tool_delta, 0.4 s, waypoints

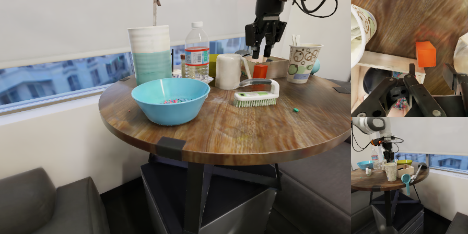R 273 101 589, 1 100 0, -93 1 -36, 41. Camera 193, -3 47 88, 100 6 0

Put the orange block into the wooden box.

R512503502499500496499
